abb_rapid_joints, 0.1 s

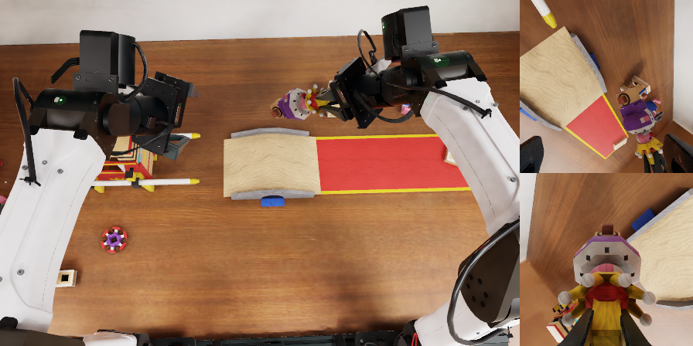R joints 8 105 92 -48 -32 63, 433 -100 213, 33 58 -75, -61 -47 -64, 16. L joints -8 90 85 -52 22 -77, 388 140 245, 43 -44 -79, 76 -30 58, 75. Camera 66 30 793, 36 -1 -93, -3 -100 0
T_ROB_R: MoveAbsJ [7.9,104.6,92.3,-48.5,-31.6,62.7], vmax, fine, tool0;
T_ROB_R: g_MoveTo 16.0;
T_ROB_L: MoveAbsJ [-8.0,90.1,84.7,-51.8,22.0,-76.9], vmax, fine, tool0;
T_ROB_L: g_MoveTo 75.5;

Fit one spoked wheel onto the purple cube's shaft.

T_ROB_R: MoveAbsJ [9.2,101.8,88.5,-41.8,-43.9,87.9], vmax, fine, tool0;
T_ROB_R: g_MoveTo 0.0;
T_ROB_L: MoveAbsJ [-9.6,98.8,92.4,-52.3,28.5,-94.8], vmax, fine, tool0;
T_ROB_L: g_MoveTo 75.2;
